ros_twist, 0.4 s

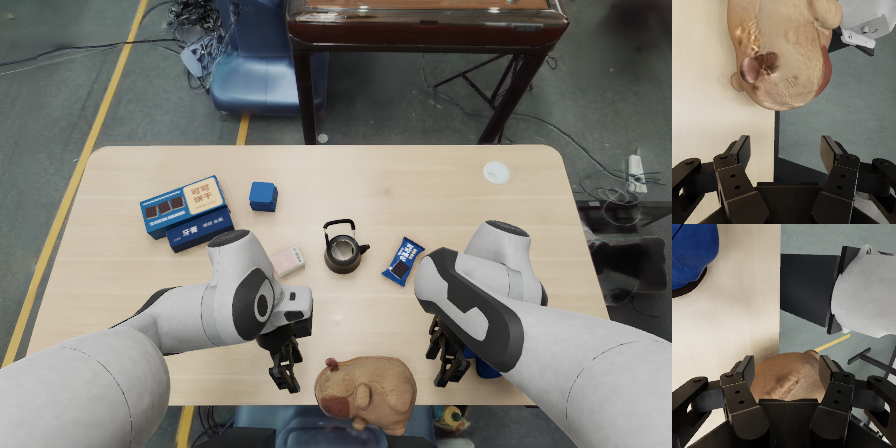R 270 -222 110, -62 19 -76, -78 -6 62, 58. L 247 63 112, -57 -29 -77, -79 -6 61, 62. Camera 238 -24 892, 39 2 -92, 5 -100 -1

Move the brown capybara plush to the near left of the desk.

right_twist: {linear: {x: -0.089, y: 0.029, z: -0.105}, angular: {x: 0.00, y: 0.00, z: -0.03}}
right_gripper: {position: 0.059}
left_twist: {linear: {x: -0.079, y: -0.041, z: -0.107}, angular: {x: 0.00, y: 0.00, z: 0.00}}
left_gripper: {position: 0.062}
